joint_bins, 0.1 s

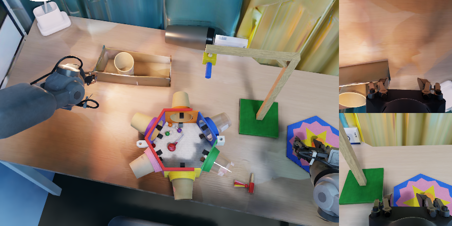R joints 17 20 -92 101 101 4 28, 548 -362 92, 70 1 -71, 1 -100 -1, 55. L joints -15 -40 81 -76 76 -18 33, 657 382 97, 59 18 -79, -3 98 20, 67. Camera 120 -13 1089, 40 7 -91, 18 -98 0

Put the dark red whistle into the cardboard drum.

122 128 126 120 124 140 120 159 126 131 132 131 134 121 118 167
